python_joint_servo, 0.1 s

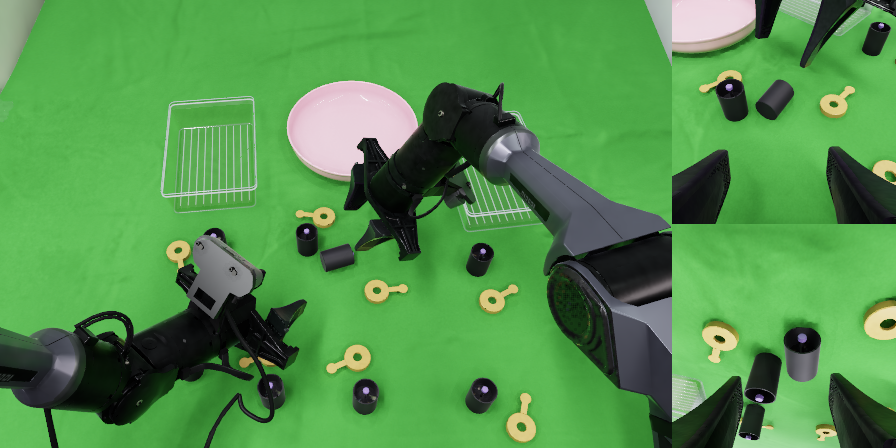R joints 23 137 -114 26 65 79, 442 -31 69, -1 44 -90, -93 -34 -16, 52. L joints -34 106 -30 1 -41 -2, 332 65 86, 70 -51 -50, -58 -81 0, 57. Camera 9 -25 688, 57 4 -82, 6 -100 0
right.servo_j([0.396, 2.389, -1.990, 0.453, 1.142, 1.383])
right.gripper.move(0.052)
left.servo_j([-0.592, 1.847, -0.518, 0.025, -0.721, -0.034])
left.gripper.move(0.057)

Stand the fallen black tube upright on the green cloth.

right.servo_j([0.411, 2.422, -2.011, 0.479, 1.177, 1.389])
right.gripper.move(0.051)
left.gripper.move(0.056)
